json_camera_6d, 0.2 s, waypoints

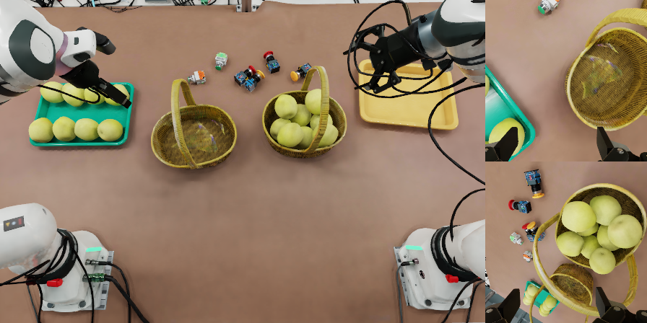R 273 -230 757, -61 15 78, 33 94 7, 88. L -345 -172 833, 32 33 89, 78 44 -44, 89. Camera 938, -1 -35 -94
{"right": {"position": [0.273, -0.230, 0.757], "rotation": [0.723, -0.304, 0.621, 0.332, 0.941, 0.074], "gripper": 0.088}, "left": {"position": [-0.345, -0.172, 0.833], "rotation": [0.533, -0.838, 0.116, 0.784, 0.437, -0.442], "gripper": 0.089}}

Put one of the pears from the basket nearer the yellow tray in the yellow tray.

{"right": {"position": [0.294, -0.229, 0.788], "rotation": [0.734, -0.201, 0.649, 0.245, 0.969, 0.023], "gripper": 0.089}, "left": {"position": [-0.318, -0.183, 0.800], "rotation": [0.477, -0.872, 0.109, 0.812, 0.390, -0.434], "gripper": 0.089}}
